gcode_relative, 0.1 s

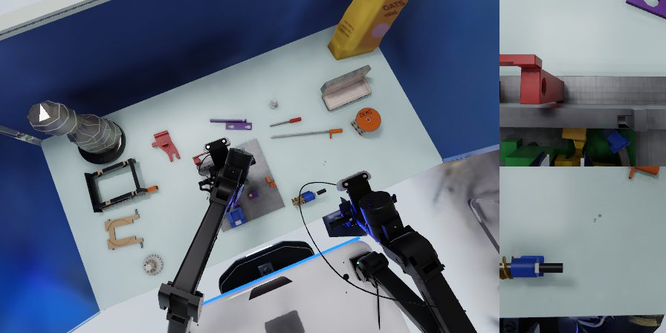R 221 -282 194, 47 -1 -88, -1 -100 0, 21. L 442 -15 70, 45 1 -89, 1 -100 -1, 21. Camera 284 -35 968, 14 -6 -99, -37 -93 0

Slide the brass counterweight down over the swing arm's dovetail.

T1 G91 G1 X0.0 Y0.0 Z0.0 A0.0 B0.0 C0.0 S20.9
T2 G91 G1 X1.5 Y0.0 Z-4.7 A-0.1 B0.5 C-0.7 S20.6
